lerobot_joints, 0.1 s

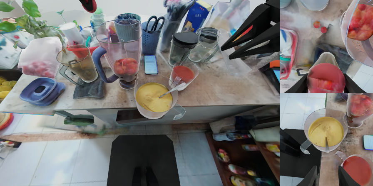R joints -82 68 67 -115 -112 46 68, 399 -182 257, -7 70 -71, 100 10 -1, 28. L joints 121 -37 -111 85 112 -24 -86, 581 175 291, 7 -6 -100, -92 -38 -4, 45. Torso joints 80. Base. Camera 217 25 381, 50 0 -86, -1 -100 0
{"right_j1.pos": -82.3, "right_j2.pos": 68.4, "right_j3.pos": 67.1, "right_j4.pos": -115.3, "right_j5.pos": -111.7, "right_j6.pos": 46.2, "right_j7.pos": 68.4, "right_grip.pos": 28, "left_j1.pos": 121.0, "left_j2.pos": -37.3, "left_j3.pos": -110.5, "left_j4.pos": 85.3, "left_j5.pos": 112.2, "left_j6.pos": -23.5, "left_j7.pos": -85.6, "left_grip.pos": 45, "t1.pos": 80.0, "forward.pos": 0.0, "left.pos": 0.0, "turn_left.pos": 0.0}

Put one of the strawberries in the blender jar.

{"right_j1.pos": -82.3, "right_j2.pos": 68.4, "right_j3.pos": 67.1, "right_j4.pos": -115.3, "right_j5.pos": -111.7, "right_j6.pos": 46.2, "right_j7.pos": 68.4, "right_grip.pos": 30, "left_j1.pos": 122.1, "left_j2.pos": -36.3, "left_j3.pos": -111.6, "left_j4.pos": 86.7, "left_j5.pos": 114.2, "left_j6.pos": -24.6, "left_j7.pos": -82.5, "left_grip.pos": 45, "t1.pos": 80.0, "forward.pos": 0.0, "left.pos": 0.0, "turn_left.pos": 0.0}
